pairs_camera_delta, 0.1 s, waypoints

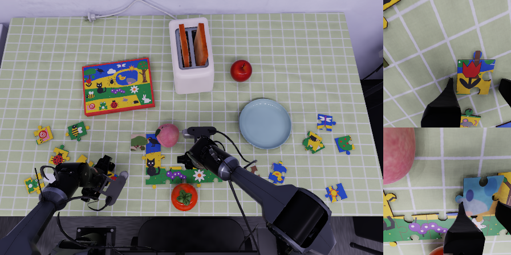R 30 115 829, 1 27 96, 100 -1 -1, 47. L -284 172 820, 0 26 97, -41 88 -24, 68. Camera 848, 0 -25 -97

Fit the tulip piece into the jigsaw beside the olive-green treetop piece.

R: position x=-2 y=-2 z=+2 rotation rx=+0.4 ry=-0.5 rz=-0.3 grip=-10 | L: position x=+0 y=-2 z=+2 rotation rx=+0.7 ry=-0.3 rz=+0.3 grip=+1
